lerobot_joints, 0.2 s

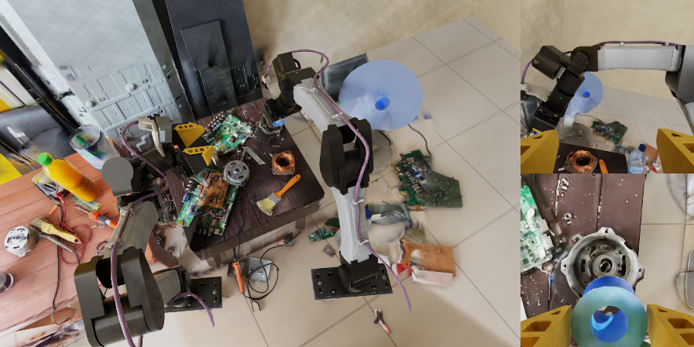R joints 15 131 119 -54 -4 -9, 521 -80 98, 36 17 -92, 42 -91 0, 48. L joints 11 71 32 68 77 -42, 284 120 311, 37 -92 11, -91 -34 23, 66. Camera -97 14 843, 47 -2 -88, -8 -100 -2
{"right_j1.pos": 14.8, "right_j2.pos": 131.4, "right_j3.pos": 119.3, "right_j4.pos": -54.3, "right_j5.pos": -4.1, "right_j6.pos": -8.9, "right_grip.pos": 52, "left_j1.pos": 10.7, "left_j2.pos": 70.9, "left_j3.pos": 32.4, "left_j4.pos": 68.0, "left_j5.pos": 77.5, "left_j6.pos": -42.2, "left_grip.pos": 71}

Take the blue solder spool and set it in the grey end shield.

{"right_j1.pos": 15.5, "right_j2.pos": 135.7, "right_j3.pos": 125.4, "right_j4.pos": -56.8, "right_j5.pos": -4.1, "right_j6.pos": -8.5, "right_grip.pos": 6, "left_j1.pos": 10.7, "left_j2.pos": 70.9, "left_j3.pos": 32.4, "left_j4.pos": 68.0, "left_j5.pos": 77.5, "left_j6.pos": -42.2, "left_grip.pos": 71}
